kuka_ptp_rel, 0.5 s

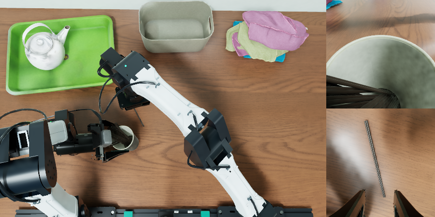R joints 46 145 138 -82 0 29, 346 96 73, 1 0 -100, 27 -96 0, 25. L joints 11 107 36 -35 77 106, 230 131 66, 13 -96 -23, -99 -14 0, 66. Camera 44 39 904, 33 -3 -94, -1 -100 3

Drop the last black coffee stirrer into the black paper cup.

R: PTP_REL {A1 0.13, A2 1.47, A3 -4.53, A4 6.04, A5 0.00, A6 0.13}
R: GRIP(26.5)
L: GRIP(65.5)
